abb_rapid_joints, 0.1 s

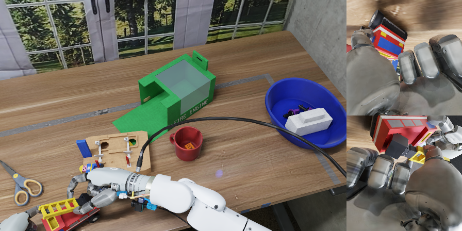R joints -54 -13 -41 -102 -27 -3 18, 394 226 99, -23 78 -58, -97 -23 7, 29, tips -57 -143 233, -54 -183 235, -23 -142 136, -2 -144 133, 17 -151 126. L joints 100 50 -16 -104 14 -22 -8, 370 296 42, 6 -54 -84, 96 26 -10, 52, tips -83 133 221, -85 198 222, -45 148 126, -24 150 123, -4 157 116. Camera 39 67 852, 59 -17 -79, -28 -96 0
T_ROB_R: MoveAbsJ [-54.5,-13.1,-41.2,-101.7,-27.5,-2.9,17.7], vmax, fine, tool0;
T_ROB_R: g_MoveTo 28.9;
T_ROB_R: Set_thumb [-56.7,-142.7,233.1];
T_ROB_R: Set_index [-54.4,-182.6,235.1];
T_ROB_R: Set_middle [-23.1,-142.5,136.3];
T_ROB_R: Set_ring [-2.1,-144.0,133.0];
T_ROB_R: Set_little [17.2,-150.7,125.6];
T_ROB_L: MoveAbsJ [100.2,49.8,-15.6,-104.3,13.7,-21.7,-7.8], vmax, fine, tool0;
T_ROB_L: g_MoveTo 51.6;
T_ROB_L: Set_thumb [-82.8,133.0,220.9];
T_ROB_L: Set_index [-84.8,198.3,222.1];
T_ROB_L: Set_middle [-45.0,148.2,125.8];
T_ROB_L: Set_ring [-23.9,150.2,123.3];
T_ROB_L: Set_little [-4.4,157.1,116.0];

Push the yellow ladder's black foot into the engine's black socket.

T_ROB_R: MoveAbsJ [-55.0,-12.8,-39.3,-96.3,-22.4,4.2,15.4], vmax, fine, tool0;
T_ROB_R: g_MoveTo 15.0;
T_ROB_R: Set_thumb [-57.1,-142.1,233.3];
T_ROB_R: Set_index [-54.7,-183.5,235.2];
T_ROB_R: Set_middle [-23.1,-142.5,136.2];
T_ROB_L: g_MoveTo 6.0;
T_ROB_L: Set_thumb [-82.9,132.3,221.0];
T_ROB_L: Set_index [-84.7,198.1,222.1];
T_ROB_L: Set_ring [-23.9,150.3,123.1];
